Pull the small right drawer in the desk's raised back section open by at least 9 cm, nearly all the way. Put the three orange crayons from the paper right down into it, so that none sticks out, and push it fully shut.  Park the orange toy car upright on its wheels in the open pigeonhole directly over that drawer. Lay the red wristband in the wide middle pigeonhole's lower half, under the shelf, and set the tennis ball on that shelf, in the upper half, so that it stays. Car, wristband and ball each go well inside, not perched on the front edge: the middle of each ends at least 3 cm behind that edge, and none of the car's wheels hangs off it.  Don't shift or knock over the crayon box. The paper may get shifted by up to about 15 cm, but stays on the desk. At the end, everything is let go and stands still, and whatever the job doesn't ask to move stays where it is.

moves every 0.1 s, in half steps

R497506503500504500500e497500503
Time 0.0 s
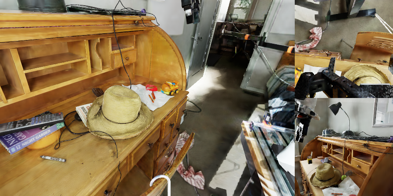C529 R539509390526595486454499411084e620435334

R485524512497514503500e485502512
R468550523494532504500e468506524
R449582541491552507500e446512538
R436614560489572507500e426518552
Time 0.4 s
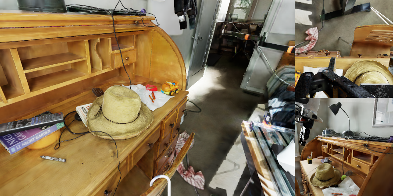C529 R535516393521596480441496419084e616436337

R430640581488592504500e409528563
R433660603489608502500e397538571
R443674628492622497500e390548575
R462678652498632493500e386558573
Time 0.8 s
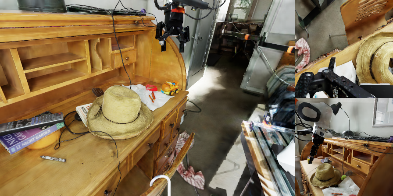C529 R527540409504595468408491462084e603440346

R483678670504636489500e384568568
R505670685509638486500e386576563
R531658696514636484500e391582558
R553642698519632482500e400586553
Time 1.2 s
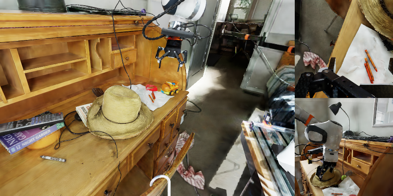C529 R531567436488596474405497531084e588450356

R573620691524622481500e410586544
R579596674525610484500e421580535
R576570649524592485500e433572527
R563546619523572489500e446560519
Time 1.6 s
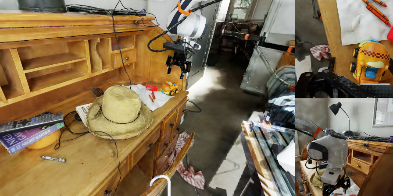C529 R545582461487599493435497576084e578460362

R539526585517550494500e461544509
R514510550510530495500e475528504
R499502525505516498500
R491496514504510499500
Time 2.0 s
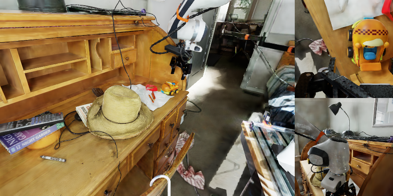C529 R549585468489599500446495584084e574465364

R492494510504506501500
R495496509502506501500
R495496507
R496498505
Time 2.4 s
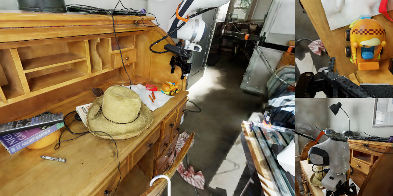C529 R549584469489599501448494585084e574465363

R497500503
hold
hold
hold
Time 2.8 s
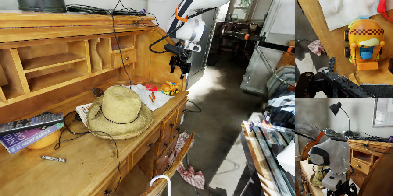C529 R548585469489599501449493586084e574465363

hold
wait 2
R499504502500498500493
R497510508501498498493
R497526520505498493494
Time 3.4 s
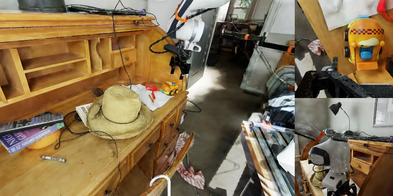C529 R548585470490599501449493586076e573466363

R495540532506496489500
R495552538508496490500
R494558540508496490500
R496558535505498491500
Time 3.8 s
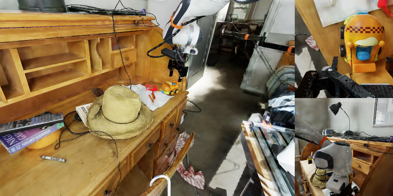C529 R548591473495600504447494584076e569472365

R496554528
R495536519
R495530515
R493526512
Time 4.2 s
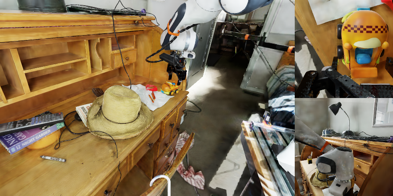C529 R548597475498600505446495584076e567477367

R494524511
R495524509
R497524509
R495524507
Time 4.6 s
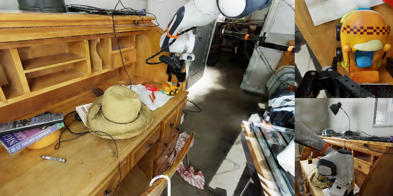C529 R548600476498600505447495584076e566479368

R495518507
R495516507
R495514507
R495512507
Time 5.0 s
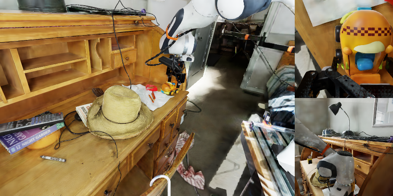C529 R547602476498600505447495585076e566480369

R496510505
R496508505
R496506505
R496504505
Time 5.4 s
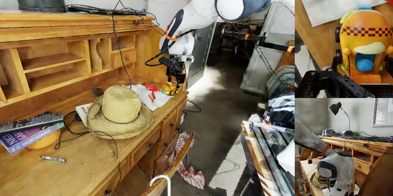C529 R547602476498600505447495585076e566480369

R496504505
R499504504501498504460
R499502502501498503460
R500498500501498503460
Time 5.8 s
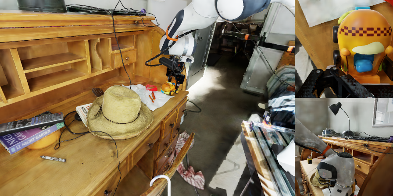C529 R547603477497600505447494585065e567481370

R500498500499498502460
R501498498499498502460
R501498498499498502460
hold
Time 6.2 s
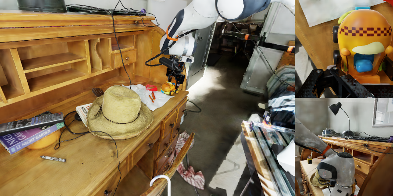C529 R547603477496600505447494584065e567480370

hold
hold
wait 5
R498486489
R494472476
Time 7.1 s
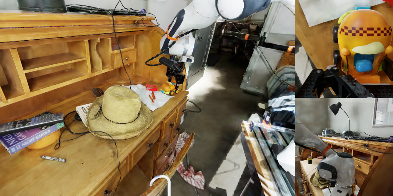C529 R547602477496600505447493584065e567480370

R495466468500512500490
R498464459501522498490
R505472462499538497490
R511480464499550496490
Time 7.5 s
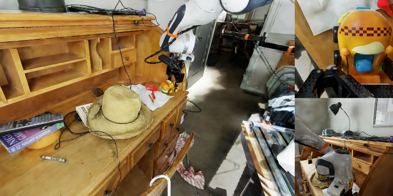C529 R545599473495600506455492589065e567477367

R515488469499558496490
R518492475499560496490
R517492476499562496490
R516492478499562496490
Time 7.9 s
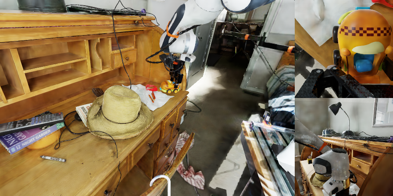C529 R547599470497600506482493598065e565476363

R516492480499562496490
R516492480499562496490
R516494480499562496490
R516494480499560496490
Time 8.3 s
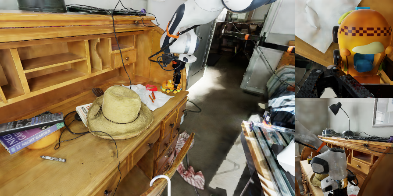C529 R548598468498600507511493599065e564475360

R513496481498560495490
R513496481498562493490
R512500483498558493490
R514502486498552493490
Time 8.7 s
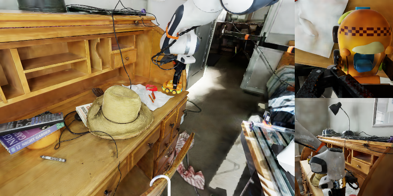C529 R550599466500600507538493592065e562476358

R512506491498536495490
R511510498498524495490
R509510503498514495490
R509510505498510495490
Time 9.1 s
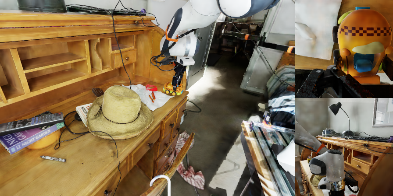C529 R551601465501600507547494588065e561478357

R508510507498510495490
R504506508499508496490
R499502508499506496490
R495498507499506497490
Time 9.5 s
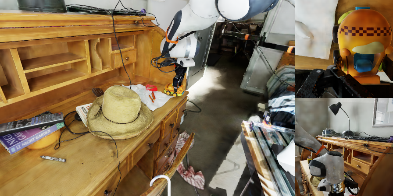C529 R553602465502600506548493587065e560479358

R495496509499506497490
R495496509499506497490
R495496509499506497490
R495496507
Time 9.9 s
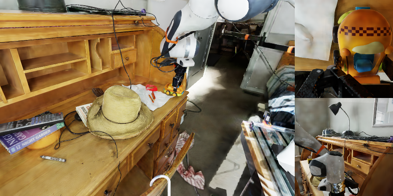C529 R552602465502600506550494587065e560479358

R498496506
R499498504
hold
hold
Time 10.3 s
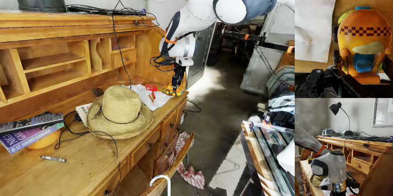C529 R552602466503600506551494586065e560481358

hold
R501498496
R501498496
R501498496
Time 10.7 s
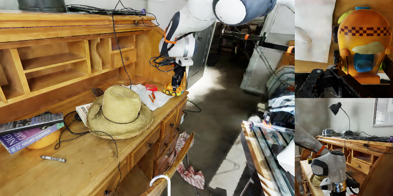C529 R552602466503600506550493586065e559481358

R503498497
R503498497
R503500497
R501500496
R501500496
R501500496
R501500496
R501500496
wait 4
R500498500500498500514
R500498500500498500512
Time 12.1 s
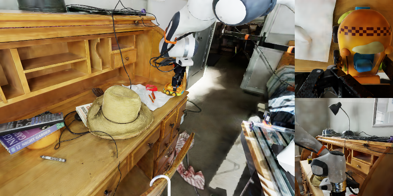C529 R552602466503600506550493586068e559481358

R500498500500498500512
R500498500500498500505
hold
hold
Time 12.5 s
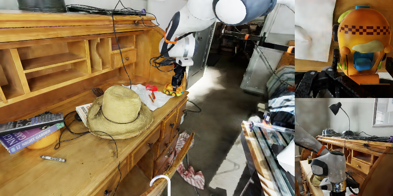C529 R552602466504600506550493586076e559481358

hold
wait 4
R508478490501500503500
R515454482502500505500
R516452478510500519508
